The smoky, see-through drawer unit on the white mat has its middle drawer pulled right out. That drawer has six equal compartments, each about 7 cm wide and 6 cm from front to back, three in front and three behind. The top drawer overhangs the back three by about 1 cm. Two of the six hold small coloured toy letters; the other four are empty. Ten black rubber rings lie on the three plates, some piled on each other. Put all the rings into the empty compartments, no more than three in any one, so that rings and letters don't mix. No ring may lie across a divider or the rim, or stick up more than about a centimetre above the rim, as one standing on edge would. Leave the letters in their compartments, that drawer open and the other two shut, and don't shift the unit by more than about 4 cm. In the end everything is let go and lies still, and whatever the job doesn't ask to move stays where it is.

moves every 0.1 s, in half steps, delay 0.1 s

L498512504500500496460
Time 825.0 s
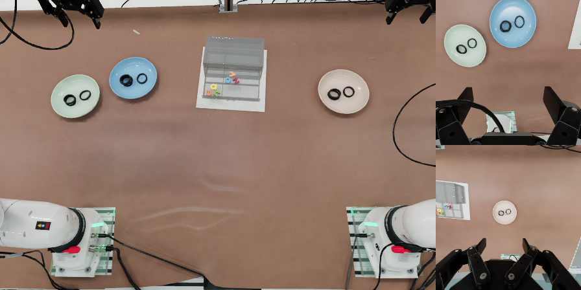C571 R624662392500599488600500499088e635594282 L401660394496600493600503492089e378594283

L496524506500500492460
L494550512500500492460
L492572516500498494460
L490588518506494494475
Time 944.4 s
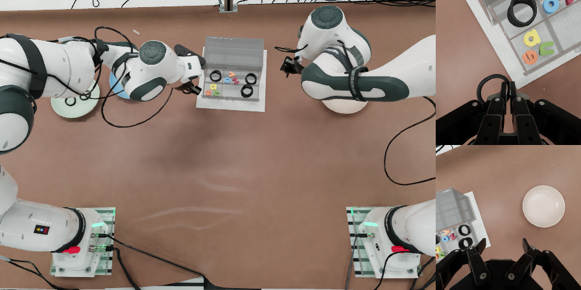C571 R567721385508599515590500456088e622598290 L472738388518595524582499443007e392608308

L592502511500492502493
L592502513500492502493
L592502513500492502493
L592504513500494502493
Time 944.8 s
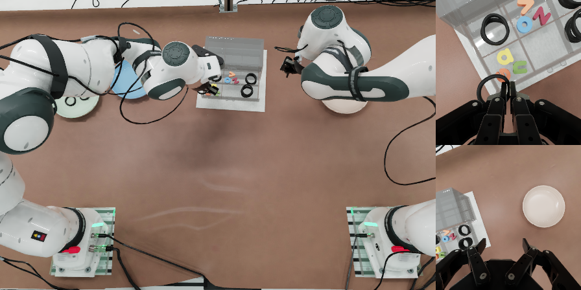C571 R567721385508599515590500456088e622598290 L487738388517595525585499447007e399612311

L566504513
L558504515
L550504515500496502493
L538500514
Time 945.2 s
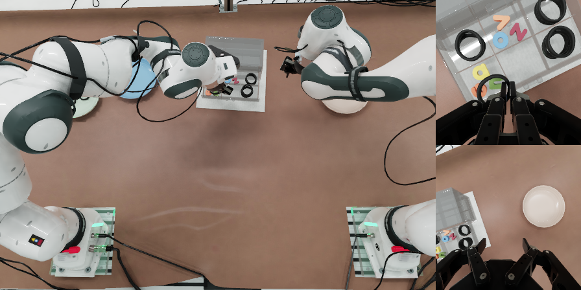C571 R567721385508599515590500456088e622598290 L496739388517595525585499448007e404616312

L538500510
L536500508
L530498508
L526500508
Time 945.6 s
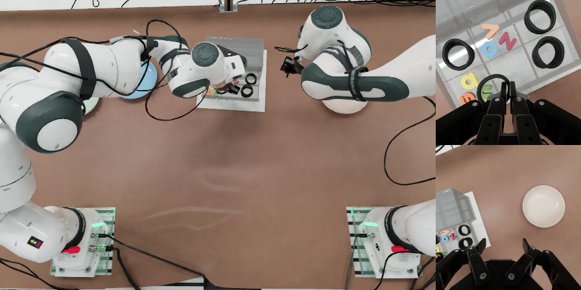C571 R567721385508599515590500456088e622598290 L503740389517595525586498449007e408620314

L522500508
L520500508
L514498506
L514500506
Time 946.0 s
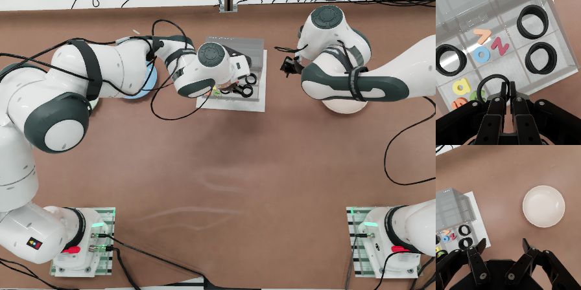C571 R567721385508599515590500456088e622598290 L506741389517595525586498449007e410622314

L514500506
L512500506
L508498504
L506498504
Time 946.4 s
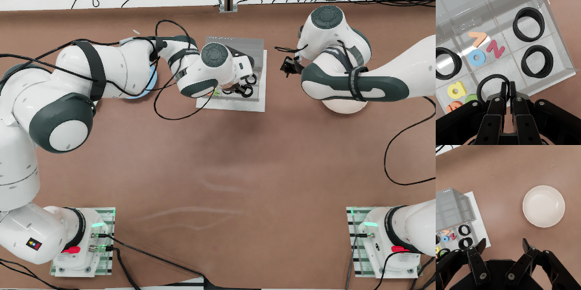C571 R567721385508599515590500456088e622598290 L508742390517595525586498449007e411623315

L502496504
L500494504
L498494504
L498494504
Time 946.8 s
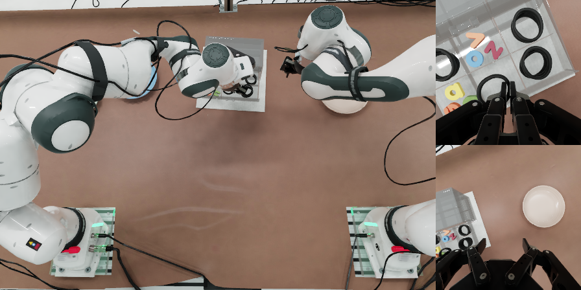C571 R567721385508599515590500456088e622598290 L508742390517595525586499449007e411624315

L500494504
L500496502
L500496502
hold
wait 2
